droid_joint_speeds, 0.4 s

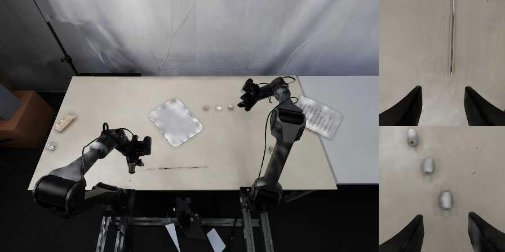R joints -13 129 -96 41 62 -99, 477 -278 95, 25 52 -81, 91 -41 2, 44. L joints -14 72 -31 -19 52 84, 159 201 92, 0 -23 -97, -100 -5 2, 39. Camera -162 -14 930, 51 1 -86, 1 -100 0

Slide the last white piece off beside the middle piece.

[0.00, 0.00, 0.00, 0.00, 0.01, 0.00, 0.54, 0.00, -0.01, 0.00, 0.00, 0.01, 0.00, 0.59]
